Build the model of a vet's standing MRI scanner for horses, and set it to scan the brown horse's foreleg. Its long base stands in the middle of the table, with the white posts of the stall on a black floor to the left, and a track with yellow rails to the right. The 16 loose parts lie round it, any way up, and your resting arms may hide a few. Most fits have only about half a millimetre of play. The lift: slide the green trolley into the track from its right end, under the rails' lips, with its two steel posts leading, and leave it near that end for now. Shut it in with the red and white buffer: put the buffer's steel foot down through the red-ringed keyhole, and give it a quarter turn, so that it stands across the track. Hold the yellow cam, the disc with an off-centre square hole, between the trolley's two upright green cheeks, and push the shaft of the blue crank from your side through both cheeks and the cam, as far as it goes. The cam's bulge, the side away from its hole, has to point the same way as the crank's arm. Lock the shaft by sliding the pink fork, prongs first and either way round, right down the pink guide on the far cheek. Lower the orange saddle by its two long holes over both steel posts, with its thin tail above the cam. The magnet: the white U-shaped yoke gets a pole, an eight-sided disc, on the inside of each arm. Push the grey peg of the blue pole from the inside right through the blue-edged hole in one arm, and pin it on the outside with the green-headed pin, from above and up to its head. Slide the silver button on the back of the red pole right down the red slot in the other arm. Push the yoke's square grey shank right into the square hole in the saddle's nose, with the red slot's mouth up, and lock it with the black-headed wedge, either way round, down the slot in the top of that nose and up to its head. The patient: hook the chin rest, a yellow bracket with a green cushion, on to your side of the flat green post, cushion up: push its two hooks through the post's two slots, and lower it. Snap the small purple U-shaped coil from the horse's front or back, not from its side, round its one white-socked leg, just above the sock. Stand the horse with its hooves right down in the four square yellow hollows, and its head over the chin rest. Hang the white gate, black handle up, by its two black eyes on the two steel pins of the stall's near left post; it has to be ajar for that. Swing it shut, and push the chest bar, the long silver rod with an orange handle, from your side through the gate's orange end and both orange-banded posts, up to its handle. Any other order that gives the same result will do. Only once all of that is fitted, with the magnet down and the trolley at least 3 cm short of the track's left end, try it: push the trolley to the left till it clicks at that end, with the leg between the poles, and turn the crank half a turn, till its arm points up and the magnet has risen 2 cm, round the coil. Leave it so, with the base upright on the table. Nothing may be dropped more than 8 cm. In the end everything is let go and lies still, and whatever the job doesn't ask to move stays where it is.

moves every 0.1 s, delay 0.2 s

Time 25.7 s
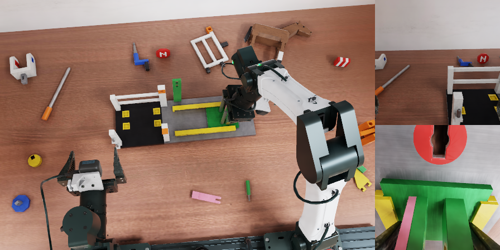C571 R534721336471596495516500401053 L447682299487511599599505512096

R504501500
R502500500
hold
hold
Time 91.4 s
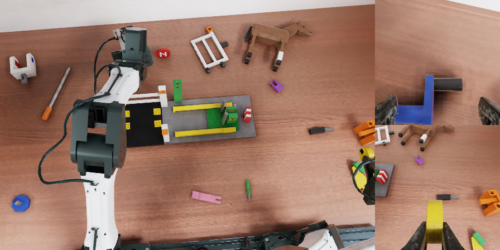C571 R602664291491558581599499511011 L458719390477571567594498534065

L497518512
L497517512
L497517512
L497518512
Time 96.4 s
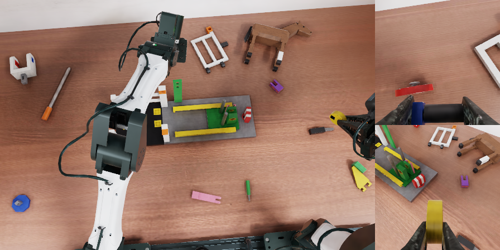C571 R593669315442557558573503569011 L491709389503578563600503492037

R488506517503488499490 L534463482507512498490
R486505516503488499490 L535462479507513498490
R484506518503486499490 L535464476507514498490
R479510521503484500490 L538464471507515498490
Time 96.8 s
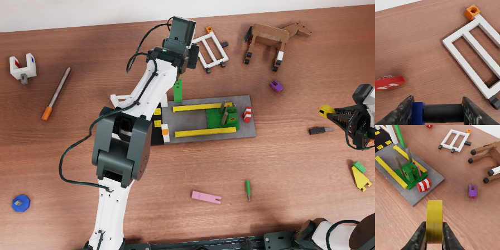C571 R588672321435556551563503578011 L501705383510577563598503481037

R485508516503488500490 L532465478507513497490
R483508515503488500490 L532465475507513497490
R480509517503486500490 L531466472507514497490
R475513520503484500490 L536466466507515497490
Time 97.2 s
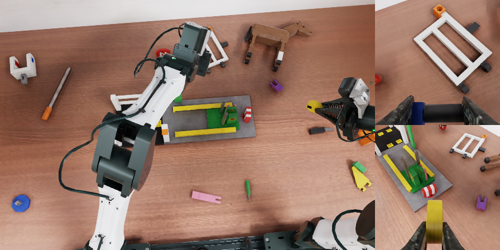C571 R582675325428556542552503585011 L510702377518575564595504469037

R482511514502488500490 L530467473507513497490
R480511513503488500490 L529468471507513497490
R477512514503487500490 L528469468507514497490
R470516516503484501490 L532469461507516497490
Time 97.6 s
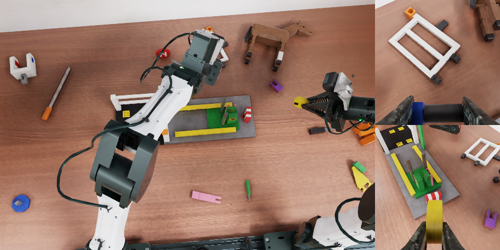C571 R576679330423555532540503592011 L519699370525573563591504458037

R478513512502488501490 L527470469507513496490
R477513511503488501490 L526470468507513496490
R474515512503487501490 L524472465507514496490
R467519512503484501490 L527472458507516496490
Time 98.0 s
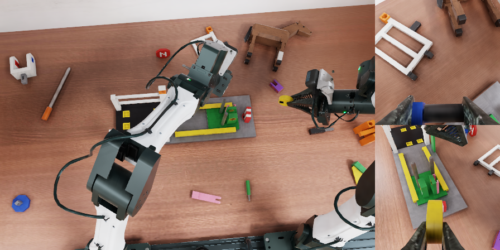C571 R568684333419554522528503596011 L527697361533571562585505448037

R476515508502488501490 L523472466506513496490
R475515507503488501490 L522473465506513496490
R472517508503487501490 L521474461507514496490
R464522507502484502490 L523476454507516496490
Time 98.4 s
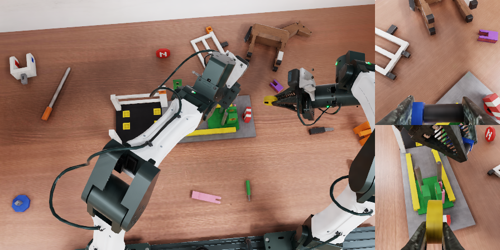C571 R559689336416553511515503599011 L533695352541570559579506438037

R473518504502488502490 L519476463506514496490
R475517503502489502490 L517476463506514496490
R474517503503489502490 L516478460507515496490
R468521502502487502490 L519479451507517496490
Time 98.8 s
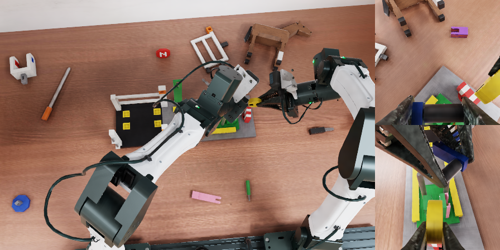C571 R550695337414552500502503600011 L539693342549567556571507430037

R475517500501490501490 L516479461506514496490
R486514501502494501490 L514481461506514495490
R495513503502497501490 L513483458507515495490
R497516502 L514485449507518495490
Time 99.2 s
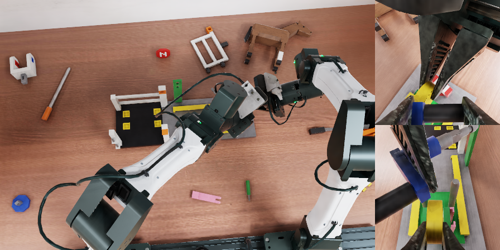C571 R542700336414551491491502600011 L544692331556565551561509421037

R496515500 L512484460506514495490
R496510499 L509485460505515495490
R496507497 L508488457505516495490
R496507497 L509490449506519495490
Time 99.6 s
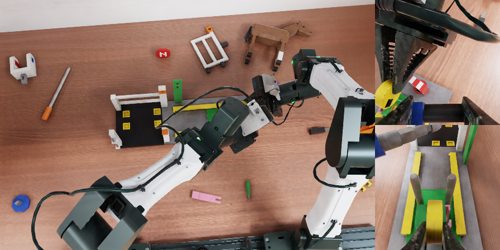C571 R542702338414551492490500600011 L547692320563562546551511415037

R496507497 L510492446506521494490
R496507497 L508496446506522493490
R497506497 L506497451505520494490
R498504498 L506510463501520494490
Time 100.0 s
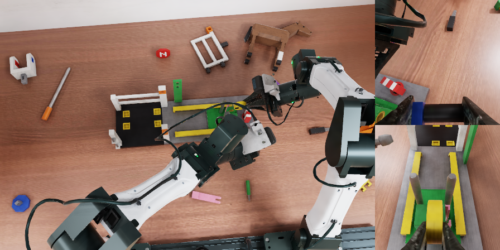C571 R542703338414550492490500600011 L550693308571559537537514408037

R499502498 L506519474499520492490
L504519481498517494490
L498531490494513498490
L498525500494510497490
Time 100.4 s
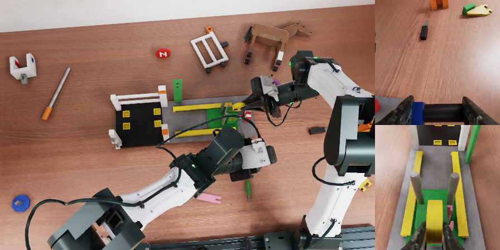C571 R541704337414550490489500599011 L553697299581553526521514403037

L498522505495508496490
L501514504496507495490
L504505503498507494490
L505495501499506494490
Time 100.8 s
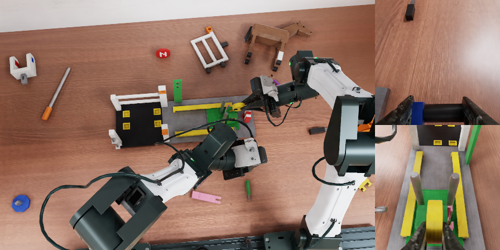C571 R541704337414550490489500599011 L551709301581556516515506401037

L505491503500505494490
L505490505501504494490
L504492507501504495490
L503493507501504495490
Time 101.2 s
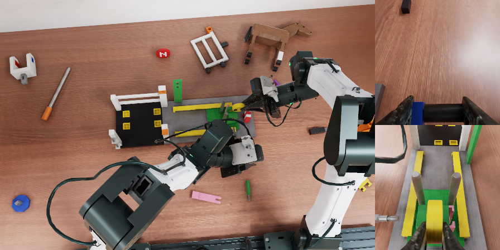C571 R541704337414550490489500599011 L551713302583555512513502401037

L503492507502504495490
L503493505501504496490
L504492504501504496490
L504490502502503496490
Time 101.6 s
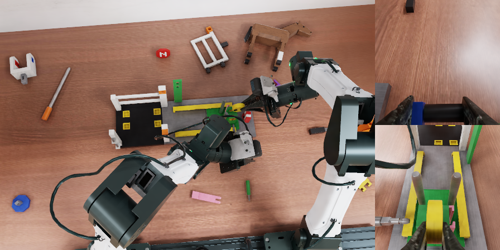C571 R541704337414550490489500599011 L551714305583554511512501401037

L503490500502503496490
L503491498501503496490
L503491498501503496490
L503491499501503497490
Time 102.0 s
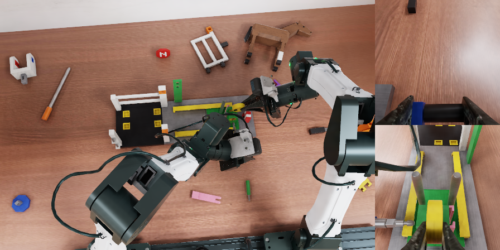C571 R541704337414550490489500599011 L551714306584554511512501401037

L503490499502503497490
L503490500502502497490
L502492500501501497490
L501493500
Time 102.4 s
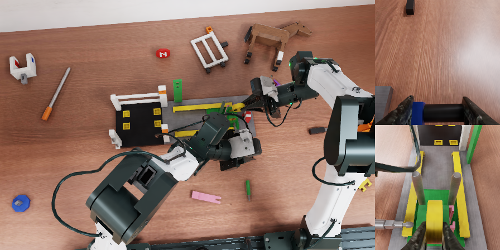C571 R541704337414550490489500599011 L551714306584553509510501401037

L500495500
L500496500
L500497500
L500497500
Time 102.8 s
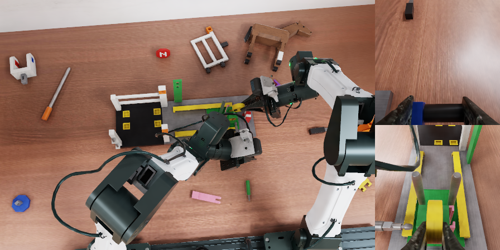C571 R541704337414550490489500599011 L552713306585551509509501400037

L500497500
L500497500
L500497500
L500497500
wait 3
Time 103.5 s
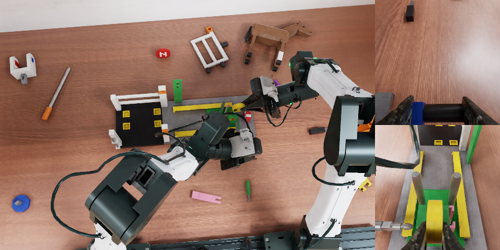C571 R541704337414550490489500599011 L552712306586551509509502400037

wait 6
R500497500
R499493499499500500490
R497495500500501501490
R496497501
R496499500
R498499501
R499497501
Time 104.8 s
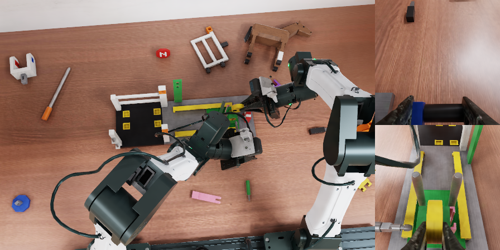C571 R540705337414550490489500599011 L552712306586551509510502400037

R499497501
R499497501
R499497500
R499497500
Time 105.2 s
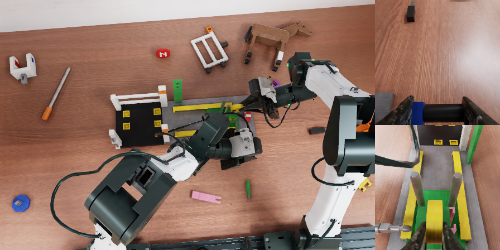C571 R540705337414550490489500599011 L552712306586551509510502400037

R499496501
R500496501
R500496501
R500497501
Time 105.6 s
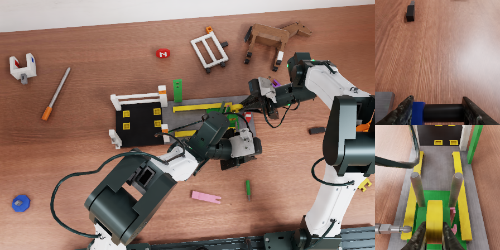C571 R540705337414549490489501599011 L552712306586551509510502400037

R500497501
R500497501
R500497501
R500497501
R500500500
R500503500
R500505500500500499490
R500506498
R501508498
R501509497
